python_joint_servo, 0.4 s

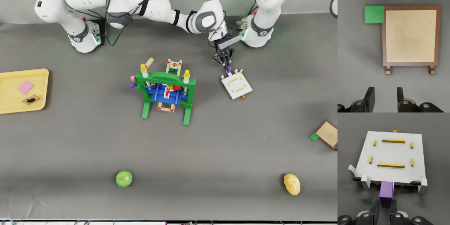R joints 72 75 23 -48 -79 127 96, 209 330 42, 63 32 -71, 46 -89 0, 15. L joints 37 48 -16 -76 17 124 153, 683 843 103, 2 4 -100, -69 72 1, 29. Camera 827 39 1061, -32 -4 -95, 0 100 -4
right.servo_j([1.263, 1.309, 0.401, -0.843, -1.382, 2.208, 1.682])
right.gripper.move(0.015)
left.servo_j([0.638, 0.830, -0.285, -1.333, 0.293, 2.161, 2.666])
left.gripper.move(0.029)

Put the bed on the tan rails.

right.servo_j([1.251, 1.244, 0.409, -0.904, -1.372, 2.191, 1.684])
right.gripper.move(0.000)
left.gripper.move(0.030)
